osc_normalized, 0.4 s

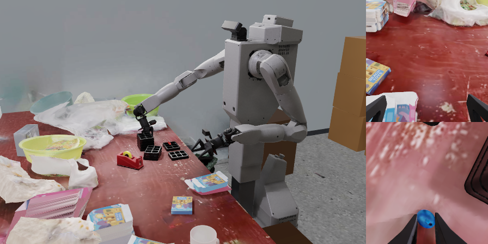R 527 -401 14, -27 50 -82, 87 49 1, 19. L 444 243 168, 93 0 -36, 1 -100 1, 89. Camera 1049 1700 920, -32 -88 -34, -94 34 0

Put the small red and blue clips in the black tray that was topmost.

[-0.027, 0.017, 0.268, -0.012, 0.005, 0.069, 0.68, 0.000, 0.000, 0.000, 0.000, 0.000, 0.000, -0.98]
